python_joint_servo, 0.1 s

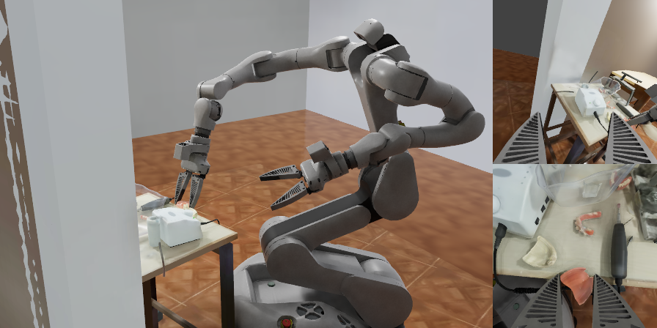R joints 8 -32 -91 -80 89 -58 -8, 608 -36 22, 27 26 -93, 70 -71 0, 58. L joints 140 -18 -9 -167 -16 31 -12, 358 261 179, 93 1 -36, 13 -94 31, 119. Camera 569 1789 829, -9 -93 -34, -100 10 0
right.servo_j([0.145, -0.563, -1.593, -1.395, 1.552, -1.021, -0.140])
right.gripper.move(0.058)
left.servo_j([2.444, -0.318, -0.157, -2.914, -0.279, 0.550, -0.205])
left.gripper.move(0.119)

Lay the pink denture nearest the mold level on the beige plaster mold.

right.servo_j([0.160, -0.573, -1.583, -1.412, 1.575, -1.041, -0.156])
right.gripper.move(0.054)
